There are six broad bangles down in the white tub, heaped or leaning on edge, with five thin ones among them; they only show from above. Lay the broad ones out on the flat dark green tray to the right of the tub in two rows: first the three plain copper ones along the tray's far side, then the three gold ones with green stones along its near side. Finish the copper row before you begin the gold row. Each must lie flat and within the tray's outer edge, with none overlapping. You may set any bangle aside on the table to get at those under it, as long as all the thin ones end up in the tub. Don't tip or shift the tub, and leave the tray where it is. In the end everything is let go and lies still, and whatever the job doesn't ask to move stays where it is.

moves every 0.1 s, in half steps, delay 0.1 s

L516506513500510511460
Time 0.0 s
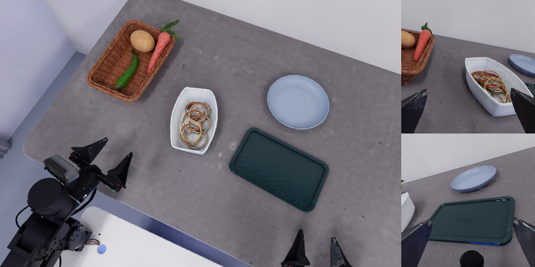C569 R565664250513519597593531482088 L447660303556515582582476449088

L532512525501518523460
L543508530505526528460
L544498532510528528461
L543502530508528529473
L541506531506528530489
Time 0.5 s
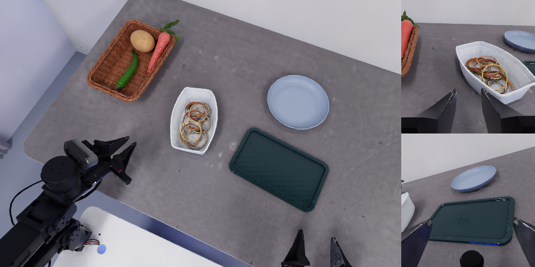C569 R565664250513519597593531482088 L456664309564530571576492435017

L542510528504528531500
L542512528504528531500
L541516526503528529500
L541522524502528530500
L540522522501528532500
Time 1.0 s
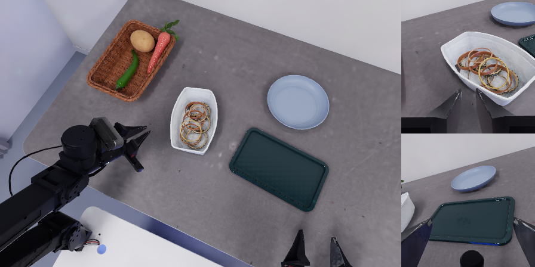C569 R565664250513519597593531482088 L466666317568545558561511421015

L538522523499528533500
L536524524499526533500
L535526522499526533500
L533526521498524531500
L527524519498522527500
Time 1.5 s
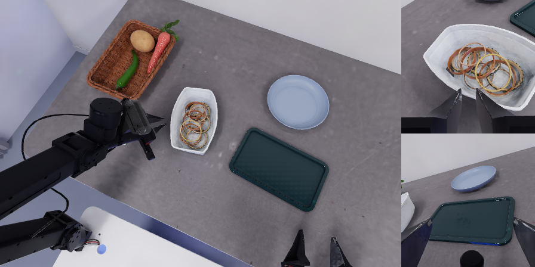C569 R565664250513519597593531482088 L475669324565561545539524411015

L521522513498518522500
L515518509497514519500
L514516507498512516500
L511516506497510514500
L510516504498508512500
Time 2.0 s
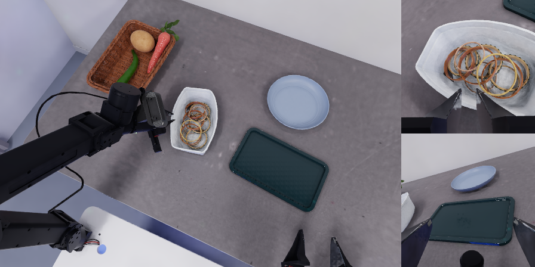C569 R565664250513519597593532482088 L480671328561570538525528408015

L509514505498506510500
L509514505498508510500
L509512505498506510500
L504512500496504506500
L501510497
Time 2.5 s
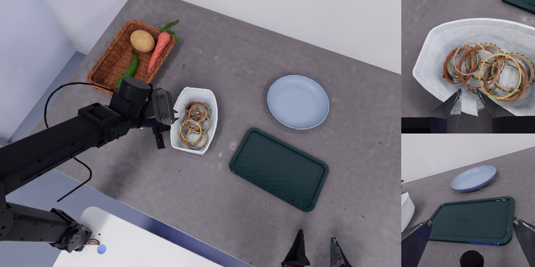C569 R565664250513519597593532482088 L482673329558573536520530407015

L498508496
L500508496
L500508496
L501508497
L501506497
L501502497
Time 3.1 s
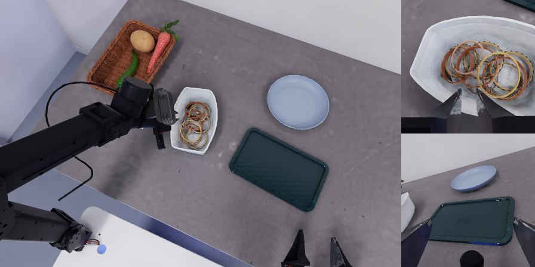C569 R565664250513519597593532482088 L482674329558574535519529406015

hold
hold
hold
hold
L516512502
L530522505499500503500
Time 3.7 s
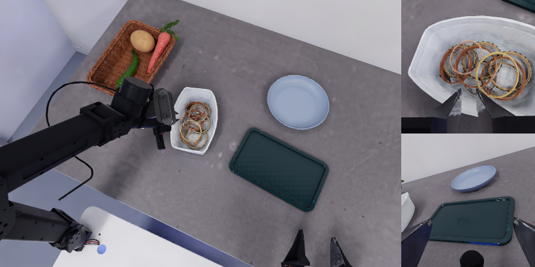C569 R565664250513519597593532482088 L483674329558574534518529406015

L529520507
L519518509
L514518512
L510518509
L508514508500496500500
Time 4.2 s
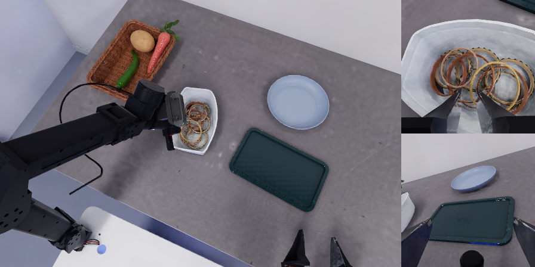C569 R565664250513519597593532482088 L488680330558575532517528405015

L505508507
L502510506
L502512506
L502514506
L500516506
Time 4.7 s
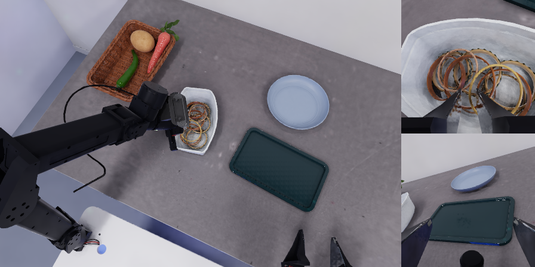C569 R565664250513519597593532482088 L489682330558575532517527405015

L500510506
L498504505
L497502503
L497502503
L497502503
L497502503
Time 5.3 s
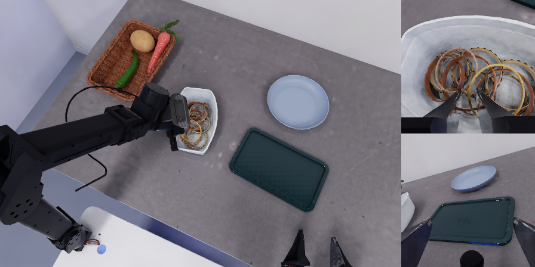C569 R565664250513519597593532482088 L490684331558575533518527405015

hold
hold
hold
hold
L500500500500500500485
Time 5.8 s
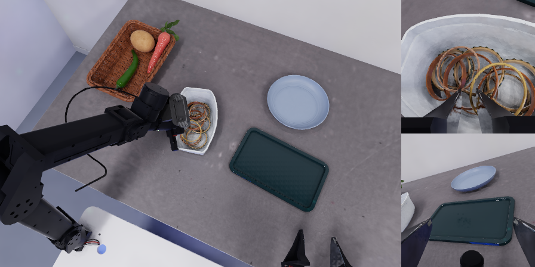C569 R565664250513519597593532482088 L489684331557575533519528406015

L500500500500500500485
hold
hold
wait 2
L500484500
L500468500498498501497
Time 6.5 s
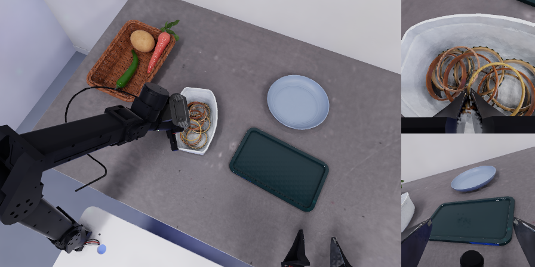C569 R565664250513519597593532482088 L489683331557575533519528406003

L501454502486490504497
L502452504474482506497
L498456501466476508497
L495460498463474509497
L492480492475484508497
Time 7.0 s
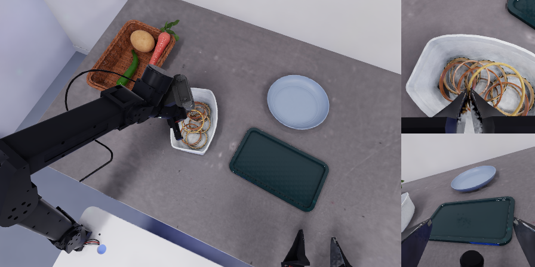C569 R565664250513519597593532482088 L491671333551582528531513406003

L492498490487492505497
L494506492494498502497
hold
hold
hold
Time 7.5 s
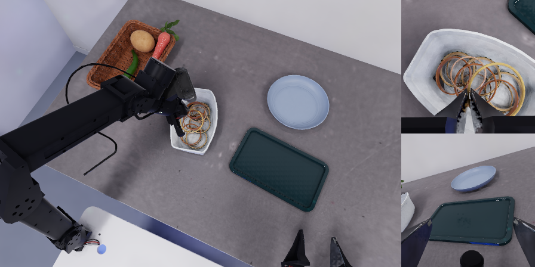C569 R565664250513519597593532482088 L490671332548584525534508406003

hold
L492504471494498502497
L484510442488496503497
L486510445488496503497
L485512448486494504497
L483516438484492504497
L483518440485494506497
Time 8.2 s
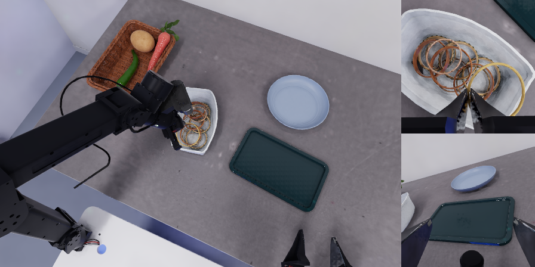C569 R565664250513519597593532482088 L486673318546587518537500407003

L482522442487494505497
L479526439486492504497
L483522444486492504497
L487528449486492504497
L486538445486494504498
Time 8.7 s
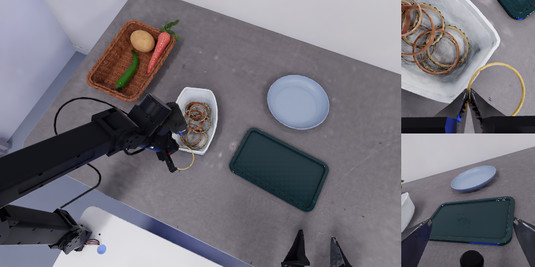C569 R565664250513519597593532482088 L482679304542590510542491410003

L487536453488494503497
L492542466487494501497
L497552473486494502497
L499556481489496500497
L501548493496498500497
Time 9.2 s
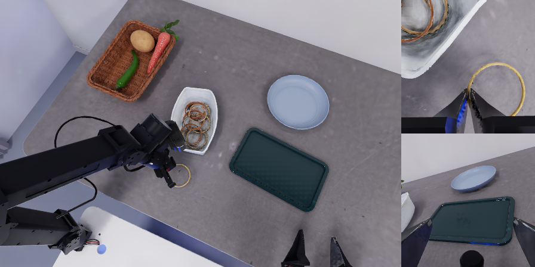C569 R565664250513519597593532482088 L479692295538593501546482413003

L504532500
L505520502
L504510500501500497514
L503504501501500497511
L503500501499500498507
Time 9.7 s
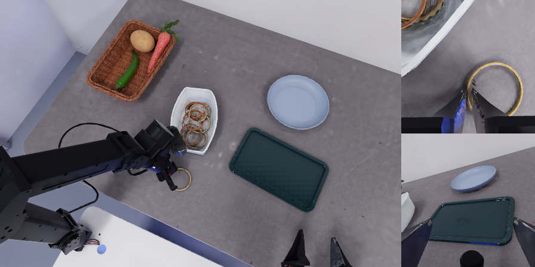C569 R565664250513519597593532482088 L479697295538592501547482413013

hold
hold
hold
L497480499
L497458499
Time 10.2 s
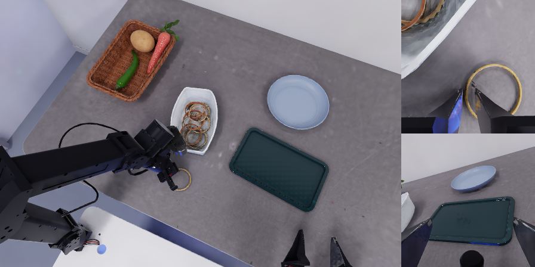C569 R565664250513519597593532482088 L479696295539592501546481413013

L505442522502508499500
L509440542502514499500
L512440556504520498500
L514440555504524498500
L506466530502518499500
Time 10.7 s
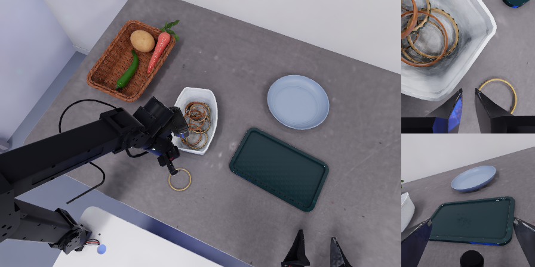C569 R565664250513519597593532482088 L483680306541591500538483409013

L498490505498510501500
L495504493
hold
hold
hold
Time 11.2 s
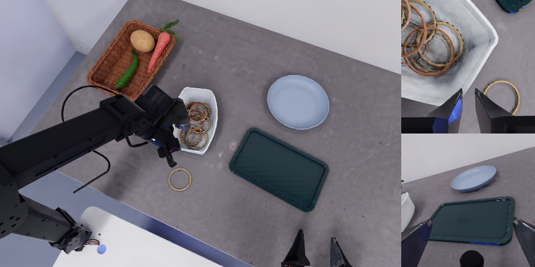C569 R565664250513519597593532482088 L483679307541591498534483408013

L502496506502504499500
L509492522502512499500
L519488544505522496500
L523486560507532495500
L523486566507538495500
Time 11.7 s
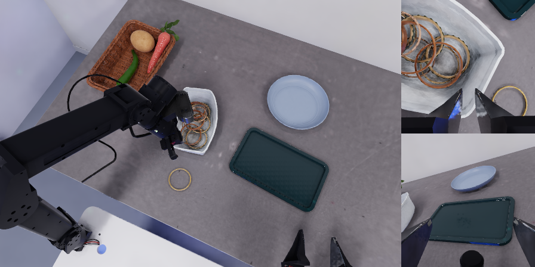C569 R565664250513519597593532482088 L487677315542591496523485404013

L519490566507540495500
L513494557506538493500
L508498544506532493500
L505500526502522495500
L503502507499512498500
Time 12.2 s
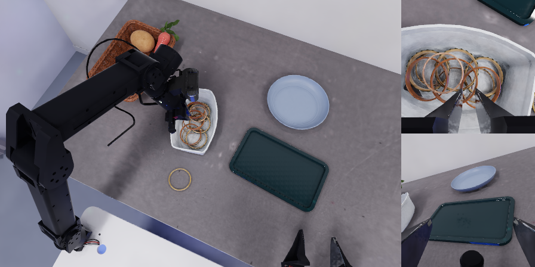C569 R565664250513519597593532482088 L490675329545589491497491400013

L500502496
L500502494
L500502496
L500502496
L500502496
hold
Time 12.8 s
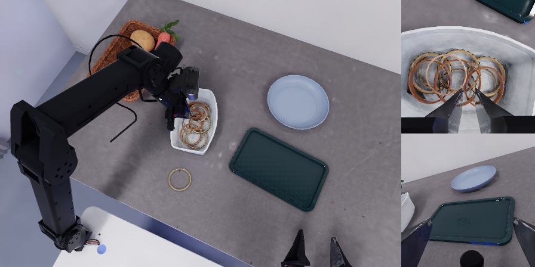C569 R565664250513519597593532482088 L490675329545589489495490401013

hold
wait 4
L513512501
L524522501499500498500
L529524503
L527516502
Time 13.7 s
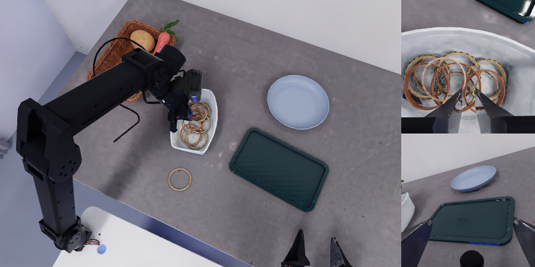C569 R565664250513519597593532482088 L493679329545589488494489401013

L517508504
L510508504
L506512504
L505514502
L507516501501498497500
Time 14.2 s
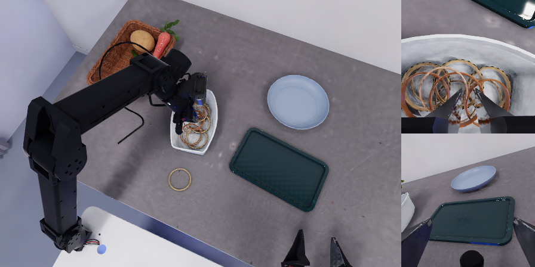C569 R565664250513519597593532482088 L495682329545588488494489401013

L508514503
L506512504
L505506502
L503502501
L503500503
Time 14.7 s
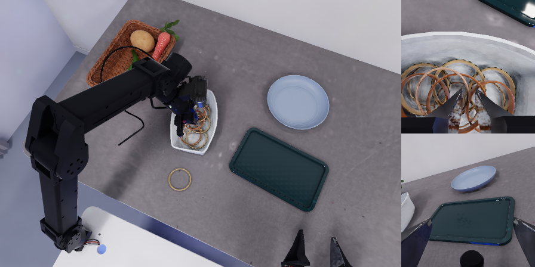C569 R565664250513519597593532482088 L496684329546588488495489401013

L503498503
L503498503
L503498503
hold
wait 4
L500500500500500500486
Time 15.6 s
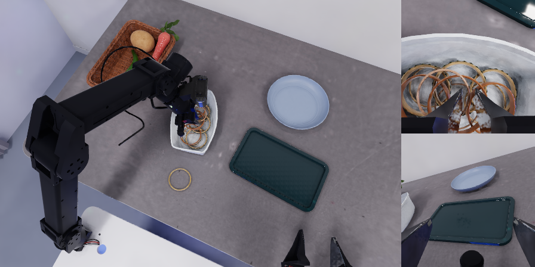C569 R565664250513519597593532482088 L496684329546588489495490401013

L500500500500500500486
hold
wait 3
L500488500
L500474500
L496458495513496505498
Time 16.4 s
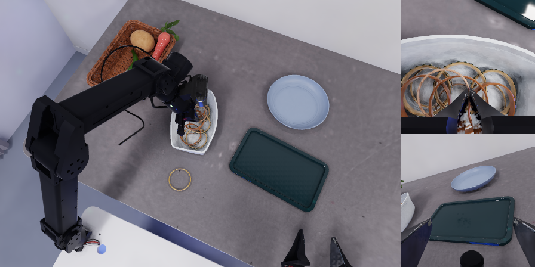C569 R565664250513519597593532482088 L497682330547588489495490401002

L492448490524490511498
L496466495521492509498
L495490504509494505498
L492506506502496506498
L492504506
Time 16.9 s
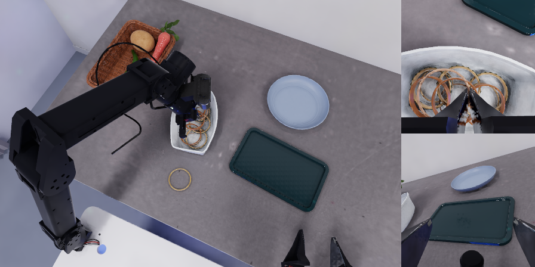C569 R565664250513519597593532482088 L497675328544590499499500400002

L493502505
L495502504
L496500502
L496500502
hold
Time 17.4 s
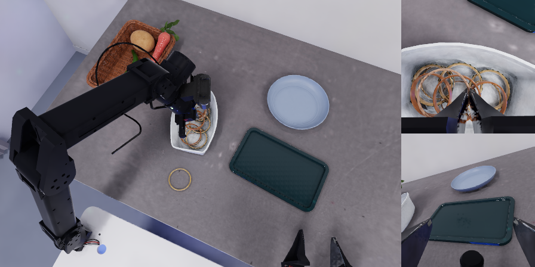C569 R565664250513519597593532482088 L496676328542591500499501400002

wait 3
L488496472500498500498
L478490446502496499498
L483488455
L488494455503496497498
L481502443501494497498
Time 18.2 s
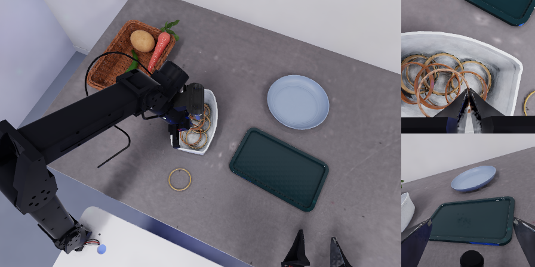C569 R565664250513519597593532482088 L491674319542591502502501400002

L482500447501494497498
L485500448503494497498
L479506444504492498498
L483506449504494498498
L484510450503494497498
